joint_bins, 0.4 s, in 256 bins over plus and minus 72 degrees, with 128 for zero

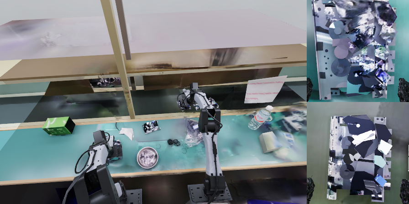R joints -4 151 136 -48 -9 -17, 612 -248 40, 45 12 -88, 25 -97 0, 93. L joints 21 72 35 -34 6 12, 234 299 48, 32 0 -95, 13 -99 4, 93. Camera -118 49 854, 69 -3 -72, -6 -100 -3

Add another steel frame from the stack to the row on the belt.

140 123 129 106 121 89 255 128 128 128 128 128 128 255
